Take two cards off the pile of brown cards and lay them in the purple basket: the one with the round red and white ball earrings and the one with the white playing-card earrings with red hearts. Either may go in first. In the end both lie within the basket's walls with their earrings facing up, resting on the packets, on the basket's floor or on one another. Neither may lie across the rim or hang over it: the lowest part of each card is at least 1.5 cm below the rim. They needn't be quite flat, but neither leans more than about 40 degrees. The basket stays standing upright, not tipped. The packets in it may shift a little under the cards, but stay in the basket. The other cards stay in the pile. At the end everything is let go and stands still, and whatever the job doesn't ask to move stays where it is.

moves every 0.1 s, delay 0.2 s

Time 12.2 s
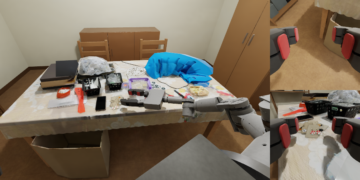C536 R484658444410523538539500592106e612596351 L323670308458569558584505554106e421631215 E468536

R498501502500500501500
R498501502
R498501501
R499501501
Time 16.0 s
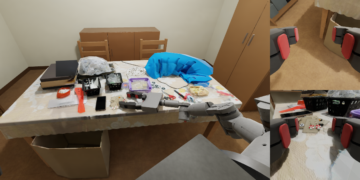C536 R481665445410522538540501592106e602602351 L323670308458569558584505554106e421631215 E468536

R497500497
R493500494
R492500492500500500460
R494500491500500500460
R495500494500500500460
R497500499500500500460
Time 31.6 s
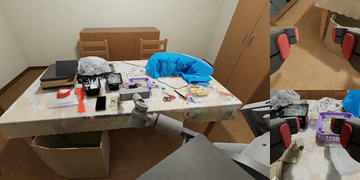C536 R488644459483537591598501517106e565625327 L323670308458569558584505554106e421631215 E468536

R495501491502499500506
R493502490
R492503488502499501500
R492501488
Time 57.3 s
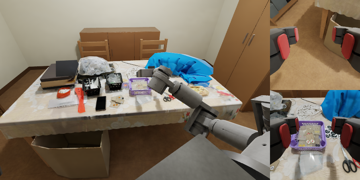C536 R523622470492551586600501509106e582607351 L323670308458569558584505554106e421631215 E468536

done
